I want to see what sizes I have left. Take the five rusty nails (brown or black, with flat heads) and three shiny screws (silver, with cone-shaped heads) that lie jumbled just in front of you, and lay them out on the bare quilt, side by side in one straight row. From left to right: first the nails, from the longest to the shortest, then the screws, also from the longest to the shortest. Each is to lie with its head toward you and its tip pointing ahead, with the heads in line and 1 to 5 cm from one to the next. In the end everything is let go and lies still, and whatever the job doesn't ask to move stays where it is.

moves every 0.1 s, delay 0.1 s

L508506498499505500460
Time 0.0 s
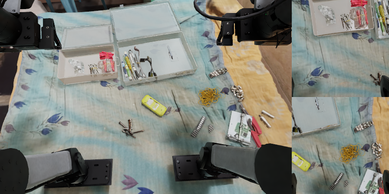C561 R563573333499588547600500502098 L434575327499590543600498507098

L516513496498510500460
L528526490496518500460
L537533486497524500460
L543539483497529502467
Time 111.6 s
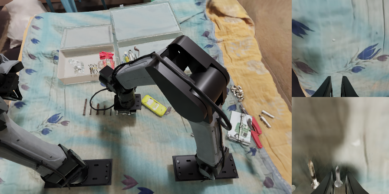C561 R486658319500600499600500505017 L392624316501600499600499504013

R497461503
R508458501501499501500
R518459499501497501500
R532468499501495501500
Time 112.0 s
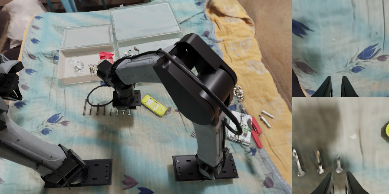C561 R488650320500600499600500506017 L392624316501600499600499504013

R541477500502493501500
R556479493499491499500
R563475490498488498500
R565462489498487498500
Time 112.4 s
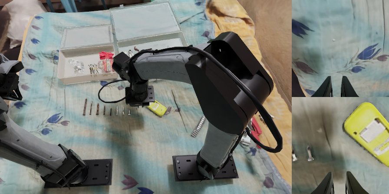C561 R504644320500600499599500510017 L392624316501600499600499504013

R563452489499485499500
R556448493500485500500
R552450494501485500500
R541461493500487499500
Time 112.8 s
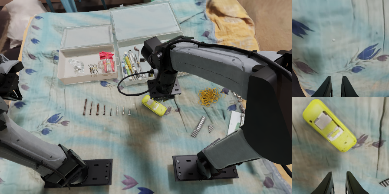C561 R522630320499600501598501519017 L392624316501600499600499504013

R531467495501488500500
R517482495500491500500
R509493496499494499500
R503497497499496500500
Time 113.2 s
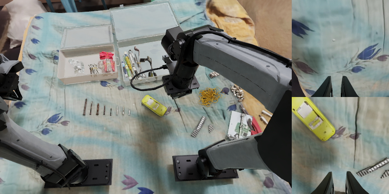C561 R530624319500600500596500527017 L392624316501600499600499504013

R501496498
R501496498
R500496498
R500496498
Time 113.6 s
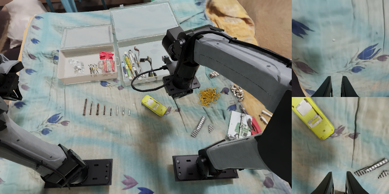C561 R530624319500600500596500529017 L392624316501600499600499504013

R500496498
R500496498
R500496498
R500497499
R500497500
R499497501
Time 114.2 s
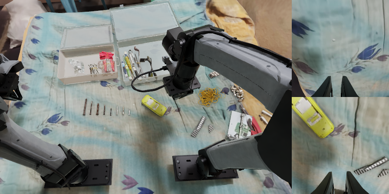C561 R531624319500600499596500529017 L392624316501600499600499504013

R499497501
R499497501
R499497501
R499497501
R499497501
R499497501
R499497501
R499497501
R499498501
R499499501
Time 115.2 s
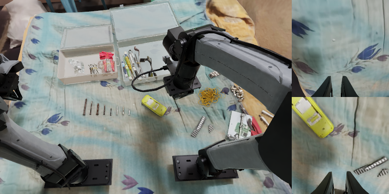C561 R531624319500600499596500529017 L392624316501600499600499504013

hold
hold
hold
hold
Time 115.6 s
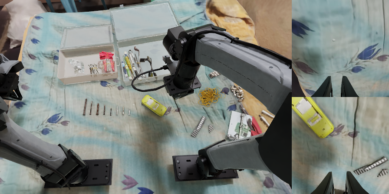C561 R531624319500600499596500529017 L392624316501600499600499504013

done
